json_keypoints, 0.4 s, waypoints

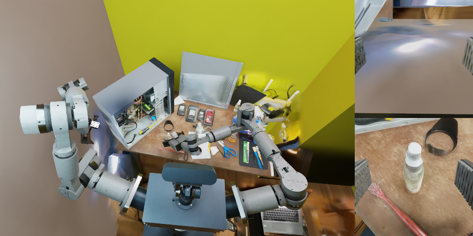R 376 101 127, 56 42 -71, 60 -80 0, 74. L 238 458 351, 0 0 -100, -100 0 0, 81. Camera -175 27 1210, 54 3 -84, 8 -100 1
{"right": {"points": [308.4, 49.6, 212.0, 348.0, 138.0, 127.0, 404.4, 63.0, 127.1]}, "left": {"points": [237.8, 457.9, 471.0, 187.7, 458.0, 350.9, 288.3, 457.5, 351.2]}}

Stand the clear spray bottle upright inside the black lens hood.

{"right": {"points": [315.4, 53.6, 186.3, 359.8, 135.4, 101.3, 406.3, 73.7, 101.4]}}
